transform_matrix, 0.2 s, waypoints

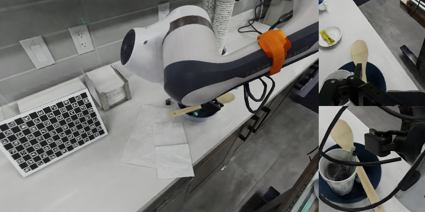R 445 194 207, -20 -74 -64, -88 42 -22, 88. Camera 233 584 587, 55 -41 -73, -61 -79 -1
matrix: -0.430 -0.881 -0.196 0.445 -0.525 0.420 -0.740 0.194 0.734 -0.215 -0.644 0.207; gripper: 0.088

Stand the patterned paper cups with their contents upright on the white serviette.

matrix: -0.295 -0.940 -0.172 0.474 -0.509 0.307 -0.805 0.219 0.809 -0.150 -0.568 0.203
